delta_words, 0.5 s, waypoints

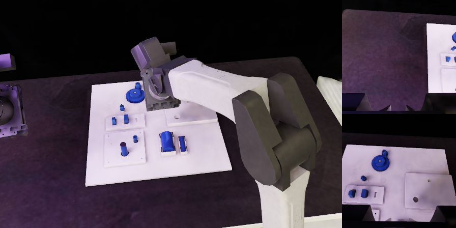R -32 610 589, -9 74 67, 99 -2 15, 30. L -340 539 444, -14 77 62, 98 0 21, 25. Camera 731, -1 73 68, 100 1 0

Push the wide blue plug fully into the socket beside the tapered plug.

R right 85 up 56 near 29 tipnear 2 ccw 3 tipleft 1 close 1 L right 0 open 1
